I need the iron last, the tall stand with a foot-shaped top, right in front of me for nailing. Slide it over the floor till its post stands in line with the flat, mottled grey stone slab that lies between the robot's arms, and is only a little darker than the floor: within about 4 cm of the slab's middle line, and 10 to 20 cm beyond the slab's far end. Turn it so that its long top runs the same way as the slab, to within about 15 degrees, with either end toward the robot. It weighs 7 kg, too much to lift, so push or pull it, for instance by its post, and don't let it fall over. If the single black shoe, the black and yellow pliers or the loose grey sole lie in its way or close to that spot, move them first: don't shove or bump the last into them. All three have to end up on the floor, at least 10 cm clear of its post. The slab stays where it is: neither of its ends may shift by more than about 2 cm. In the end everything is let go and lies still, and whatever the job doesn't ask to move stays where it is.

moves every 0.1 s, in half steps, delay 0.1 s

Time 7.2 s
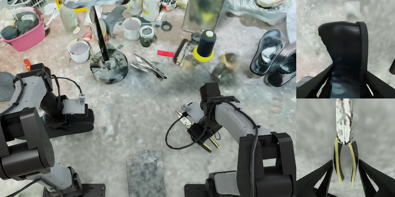C561 R551717330494600506576501564063 L432708336516599496514494401052

R509502503502506499490 L485512499510514499490
R509502503502506499490 L494506500506510498490
R508502504502506499490 L496500501506506498490
R507502502502506499490 L497496503504504499490
R509502503502506499490 L497494503
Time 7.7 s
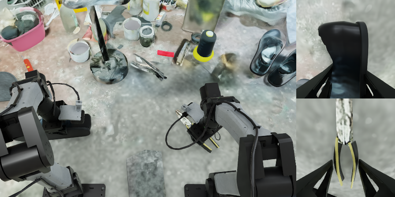C561 R551717330494600506576501564063 L431711335516599498510496401052

R509502503502506499490 L497494503
R508502504502506499490 L497494503
R508502504502506499490 L497494503
R509502503502506499490 L497494503
R509502503502506499490 L497494505
R509502503502506499490 L497494505
R509502501502506499490 L499494504
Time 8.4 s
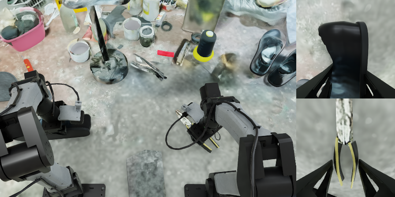C561 R551717330494600506576501564063 L430710335517599498508496400052

R508502504502506499490 L499494504
R509502503502506499490 L499494504
R509502503502506499490 L499494504
R508500504502506499523 L499494504504500501539
R508498504502506499523 L499492504504500501539
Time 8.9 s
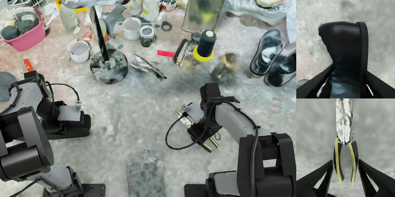C561 R551717331494600506576501564065 L430710335517599498508497400060

R508484504502506499519 L499478504502500499529
R506470500 L501470502
R495440510507506502500 L502444499
R482408529516506505500 L503422497499496498500
R445394564537510516500 L485410499502484499500
